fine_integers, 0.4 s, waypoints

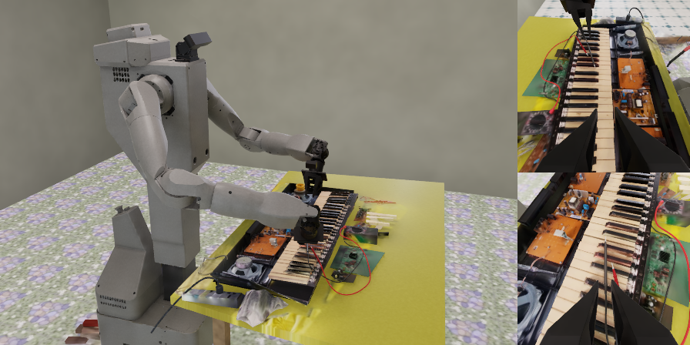R 642 -218 110, -16 63 -76, 97 24 0, 19. L 589 64 176, -4 -74 -67, -100 5 1, 26. Camera 941 -1719 927, -29 89 -34, 95 31 0
64217,-21794,10980,-15499,-19866,-5747,1892,58854,6373,17575,16758,-17548,7444,2617

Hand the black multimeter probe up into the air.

64523,-22775,10676,-15366,-19934,-5847,1978,59008,6347,17736,16878,-17469,7399,2573
